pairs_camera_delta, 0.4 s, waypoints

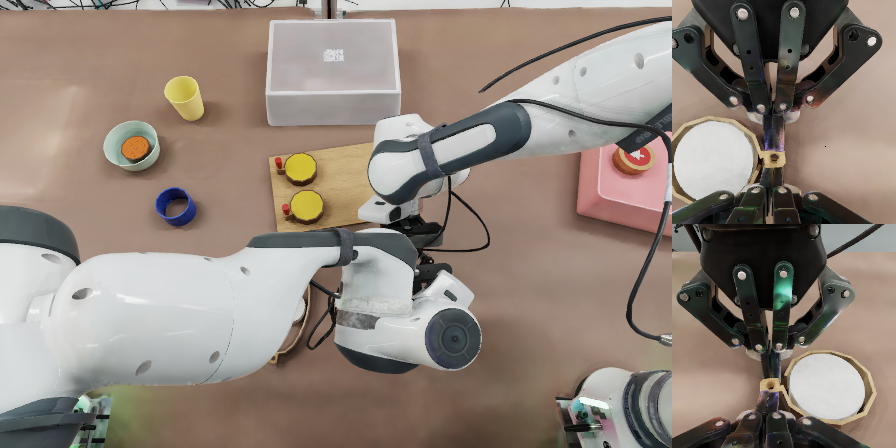R 130 143 852, 7 95 29, -100 8 -3, 0. L 136 182 835, -2 13 99, 100 -7 3, 0. Camera 867, 0 -37 -93

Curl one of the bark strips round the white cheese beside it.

R: position x=-2 y=-19 z=+0 rotation rx=-0.5 ry=-0.1 rz=+0.0 grip=+1 | L: position x=+0 y=+4 z=-3 rotation rx=-0.5 ry=-0.2 rz=+0.3
